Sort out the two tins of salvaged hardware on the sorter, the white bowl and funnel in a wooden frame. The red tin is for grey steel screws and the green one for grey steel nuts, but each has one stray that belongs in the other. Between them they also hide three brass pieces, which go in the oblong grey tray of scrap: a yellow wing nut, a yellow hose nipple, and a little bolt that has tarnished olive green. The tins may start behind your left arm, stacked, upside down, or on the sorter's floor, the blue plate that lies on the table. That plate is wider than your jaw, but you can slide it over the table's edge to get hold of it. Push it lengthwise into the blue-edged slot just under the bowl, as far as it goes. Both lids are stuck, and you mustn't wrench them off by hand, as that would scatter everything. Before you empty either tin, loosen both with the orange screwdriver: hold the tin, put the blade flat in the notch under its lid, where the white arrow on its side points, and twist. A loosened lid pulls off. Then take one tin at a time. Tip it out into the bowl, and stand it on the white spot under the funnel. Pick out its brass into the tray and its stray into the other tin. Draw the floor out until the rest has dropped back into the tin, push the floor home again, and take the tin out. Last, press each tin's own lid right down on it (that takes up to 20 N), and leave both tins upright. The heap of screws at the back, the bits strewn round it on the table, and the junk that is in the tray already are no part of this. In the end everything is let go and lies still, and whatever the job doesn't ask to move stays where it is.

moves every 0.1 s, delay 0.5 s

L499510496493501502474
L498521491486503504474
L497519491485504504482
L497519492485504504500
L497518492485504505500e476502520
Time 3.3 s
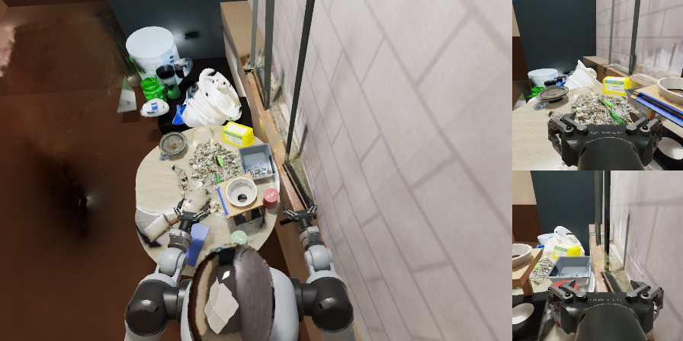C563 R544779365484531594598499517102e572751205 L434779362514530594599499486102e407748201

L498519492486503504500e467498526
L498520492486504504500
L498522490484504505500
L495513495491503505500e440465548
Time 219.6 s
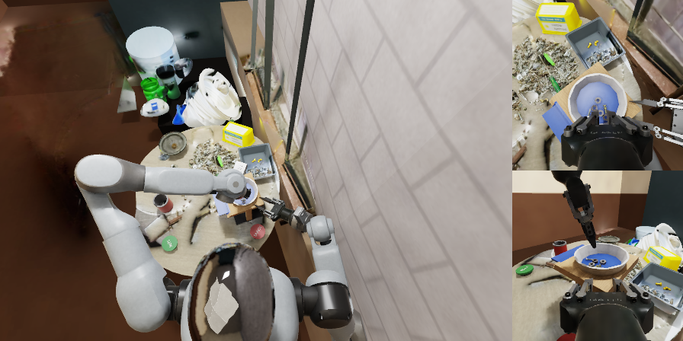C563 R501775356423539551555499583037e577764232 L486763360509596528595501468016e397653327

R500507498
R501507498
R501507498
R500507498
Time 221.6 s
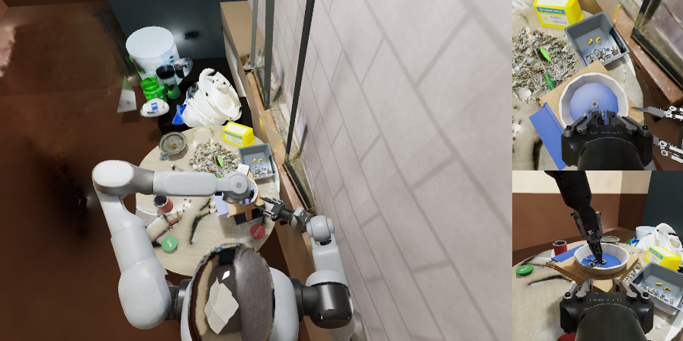C563 R501775356423539551555499583037e577764232 L489774362508596528596500474016e396674333

R501507498 L499483498500501500493
R501507498 L498465497
R501507498 L494465494501507499493
R501507498 L488478488501513499493e474493484
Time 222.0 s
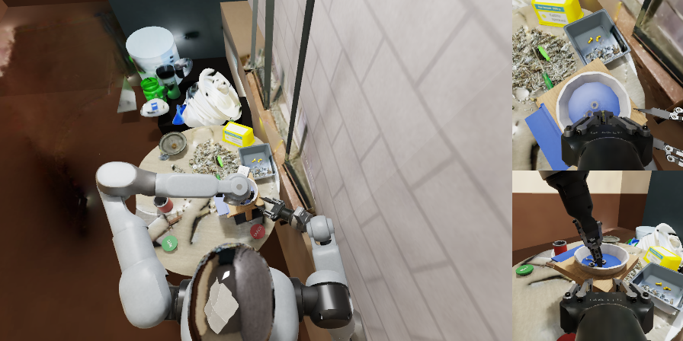C563 R501775356423539551555499583037e577764232 L489777363508596528597500474008e396678333

R501507498 L484487484501513500493e472497482
R501507498 L488489485501512499493
R501507498 L490491488500510499493
R501507498 L494495493500506500493
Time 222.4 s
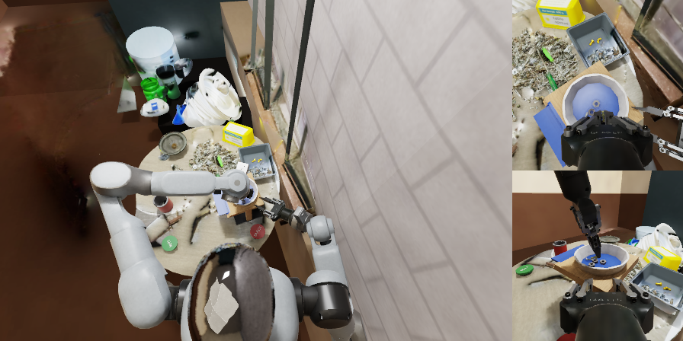C563 R501775356423539551555499583037e577764232 L488768362509596528596500472008e393675332

R501507498 L497496494501505500493e494489493
R501507498 L496496493500506499493e493487492
R501507498 L493496493500505500493
R501507498 L494497494500504500493
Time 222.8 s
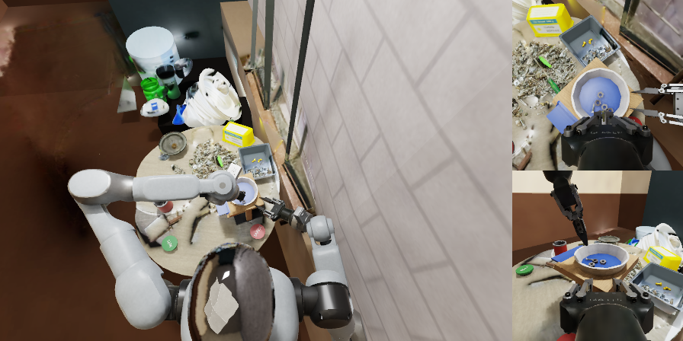C563 R501775356423539551555499583037e577764232 L482763357514595527590499456008e384673325

R501507498 L496497494500505500493
R501507498 L496496495500504500493e496486492
R501507498 L496496494501504500493e497482492
R501507498 L496498496
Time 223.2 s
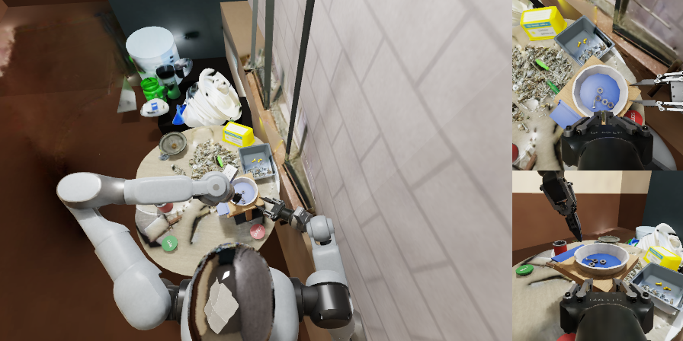C563 R501775356423539551555499583037e577764232 L479761355516595526586499449008e380670321

R501507498 L499500496
R501507498 L501500498
R501507498
R501507498
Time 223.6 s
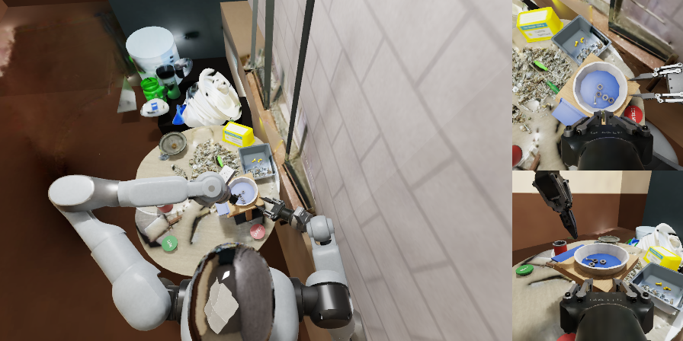C563 R501775356423539551555499583037e577764232 L478760353518595525583499444008e377668318

R501507498
R501507498
R501507498
R501507498
R501507498
R501507498
R501507498
R501507498
R501507498
R501507498 L503501514500501499493
R501507498 L505502529501501498493
R501507498 L504503538502500498493
R501507498 L505503537502501498493e510493506
R501507498 L505503537502500498493e513484506
R501507498 L502502539503500499493
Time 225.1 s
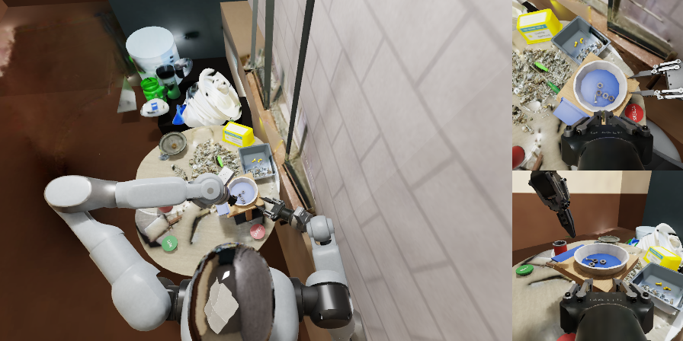C563 R501775356423539551555499583037e577764232 L477759353519595525582499442008e377666318

R501507498 L503503539503500499493
R501507498 L504503538502500499493e516488507
R501507498 L503505537502500499493e516489508
R501507498 L502504539503500498493
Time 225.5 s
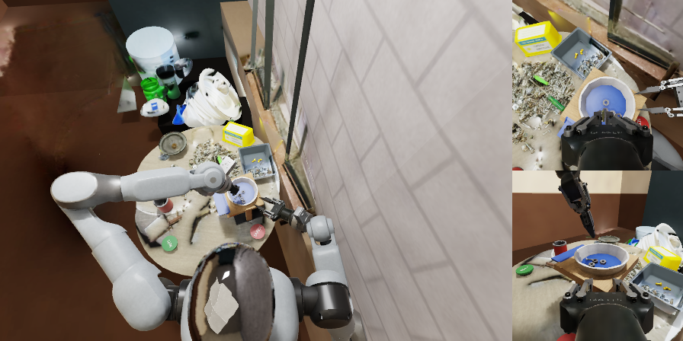C563 R501775356423539551555499583037e577764232 L480761364522594526580498440008e379666320

R501507498 L502508536
R501507498 L502512533501500499493e516498510
R501507498 L503514533502501498493e518496509
R501507498 L500515533503500499493
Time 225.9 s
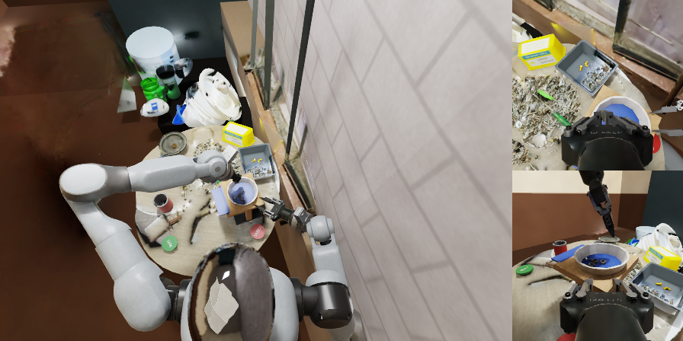C563 R501775356423539551555499583037e577764232 L482762380525592529578499438008e386662323

R501507498 L501519531502499499493
R501507498 L503523528502500498493
R501507498 L501524528e522502511
R501507498 L500525527501500499493e525499511
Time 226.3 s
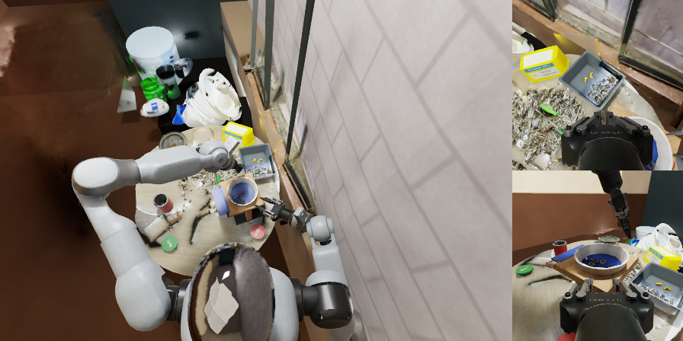C563 R501775356423539551555499583037e577764232 L484766393528591531577498436008e392662327

R501507498 L500523529503501499493
R501507498 L499525530
R501507498 L502527526501500499493e522515511
R501507498 L505524527502500499493e523515510
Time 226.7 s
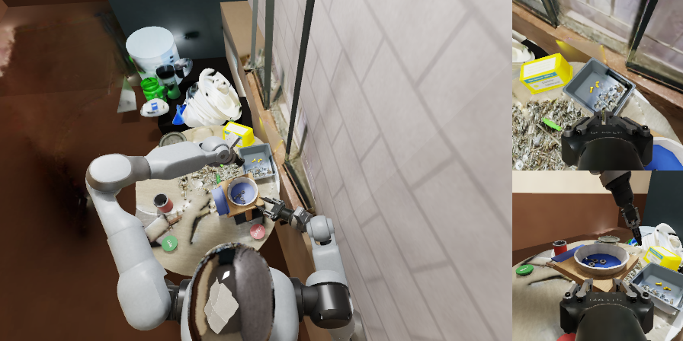C563 R501775356423539551555499583037e577764232 L486774404531589533576498435008e397666332

R501507498 L505524527503500500493
R501507498 L507526524
R501507498 L510526523501500499493
R501507498 L511524524502500498493
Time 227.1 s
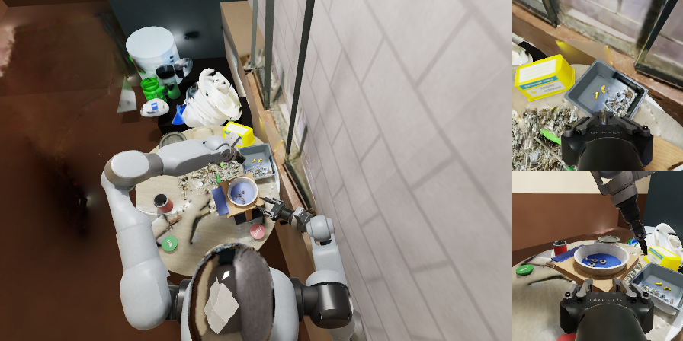C563 R501775356423539551555499583037e577764232 L487783413532588534575498434008e405668336

R501507498 L511524523
R501507498 L511522520
R501507498 L507514515
R501507498 L503511514502499500493e508519500
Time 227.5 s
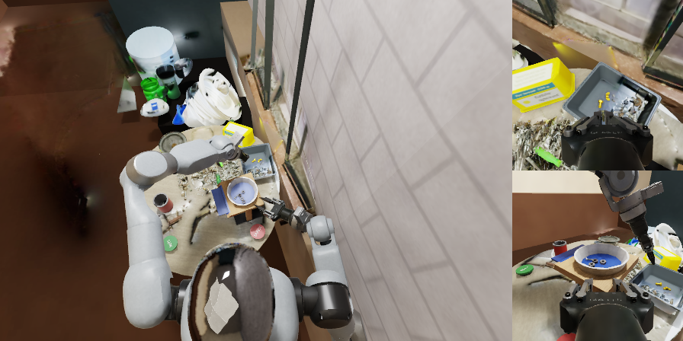C563 R501775356423539551555499583037e577764232 L492795423535587536573499432008e416677340

R501507498 L503511513e507520500
R501507498 L506512508
R501507498 L505509508
R501507498 L501506508501500499493
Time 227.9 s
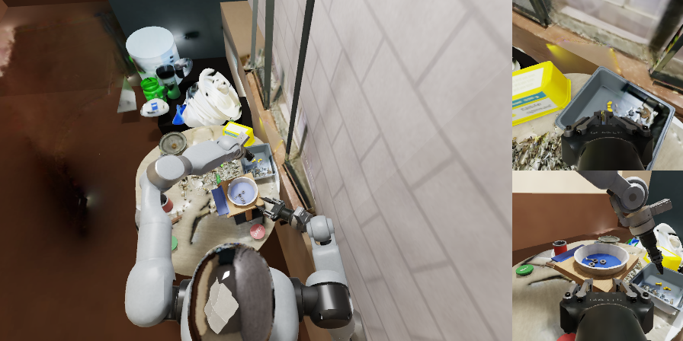C563 R501775356423539551555499583037e577764232 L498804430536586536573498432008e425688343

R501507498 L498506505
R501507498 L497507504
R501507498 L499508502
R501507498 L499505502
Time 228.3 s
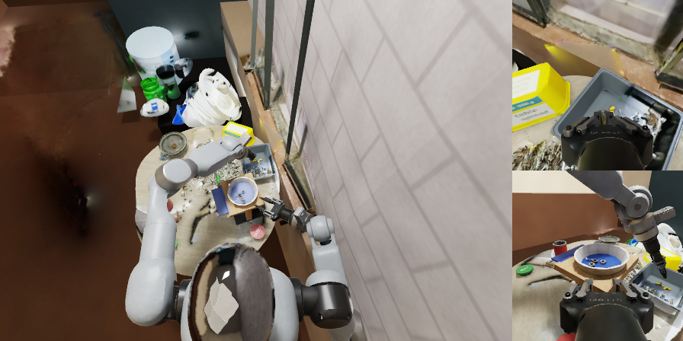C563 R501775356423539551555499583037e577764232 L500809433536585538573499432008e429694343

R501507498 L498505502
R501507498 L498506502
R501507498 L499505501500499500514
R501507498 L499502501500499500510e497506499
